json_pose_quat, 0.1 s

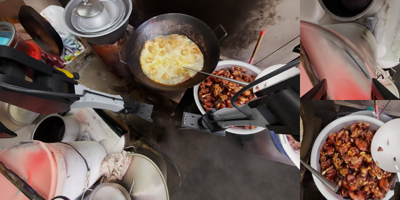R 256 -408 500, 54 -3 -84, -5 -100 0, 98. L -240 502 521, -29 18 -94, 85 -41 -34, 49. Camera -84 4 798, 26 19 -95, 24 -96 -12
{"right": {"position": [0.256, -0.408, 0.500], "rotation": [0.006, 0.959, -0.027, 0.284], "gripper": 0.098}, "left": {"position": [-0.240, 0.502, 0.521], "rotation": [0.152, -0.837, -0.520, 0.077], "gripper": 0.049}}

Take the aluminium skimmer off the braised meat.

{"right": {"position": [0.254, -0.435, 0.490], "rotation": [0.000, 0.951, -0.004, 0.310]}, "left": {"position": [-0.210, 0.527, 0.517], "rotation": [0.157, -0.864, -0.475, 0.056]}}
